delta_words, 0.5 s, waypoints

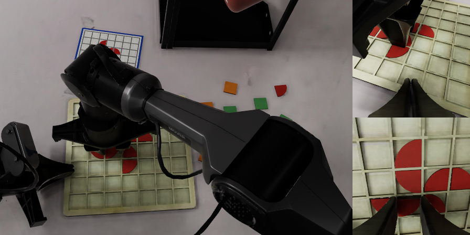R -46 683 289, 8 100 3, 99 -9 8, 23. L -121 687 242, 77 55 32, 40 -2 -92, 0. Camera 702, 9 89 45, 100 -10 0

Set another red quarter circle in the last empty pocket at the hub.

R left 1 up 3 tipnear 1 tipleft 1 open 15 L left 13 down 23 near 13 tipnear 4 tipleft 5
